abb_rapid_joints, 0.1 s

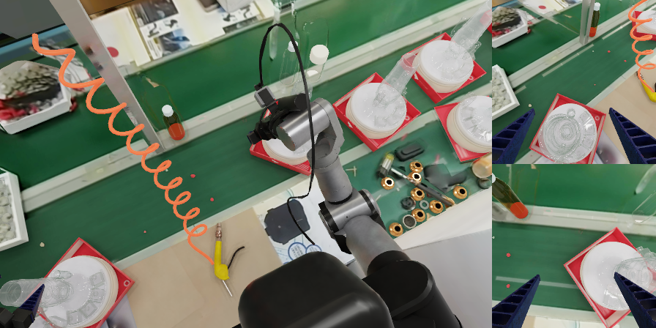R joints -48 -18 -7 -98 -17 103 -87, 538 -229 246, 57 7 -82, 14 -99 1, 103. L joints -1 68 44 -86 101 90 137, 376 468 362, 61 -47 -64, -61 -80 1, 102. Camera 147 27 1134, 32 -16 -94, -44 -90 0
T_ROB_R: MoveAbsJ [-47.6,-18.3,-6.9,-98.4,-17.0,102.6,-86.6], vmax, fine, tool0;
T_ROB_R: g_MoveTo 103.4;
T_ROB_L: MoveAbsJ [-0.8,68.1,44.2,-86.3,101.2,90.1,137.1], vmax, fine, tool0;
T_ROB_L: g_MoveTo 102.2;

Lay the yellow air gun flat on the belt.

T_ROB_L: MoveAbsJ [-2.7,68.2,37.6,-99.4,97.8,85.0,125.0], vmax, fine, tool0;
T_ROB_L: g_MoveTo 103.0;
